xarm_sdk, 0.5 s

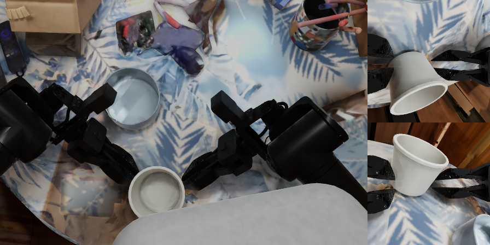R 215 37 31, -45 70 -55, 77 -1 -64, 15. L 216 154 31, -45 -70 -56, -77 -2 64, 15. Camera 156 38 894, 22 2 -98, 8 -100 0
right.set_servo_cartesian([215.3, 37.3, 30.9, -130.9, -32.1, 57.4])
right.set_gripper_position(141)
left.set_servo_cartesian([216.4, 154.2, 31.1, 130.9, -31.9, -57.3])
left.set_gripper_position(141)

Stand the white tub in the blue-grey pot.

right.set_servo_cartesian([215.7, 16.3, 49.7, -134.0, -34.4, 59.4])
right.set_gripper_position(132)
left.set_servo_cartesian([216.2, 167.9, 38.1, 130.8, -33.3, -57.2])
left.set_gripper_position(131)
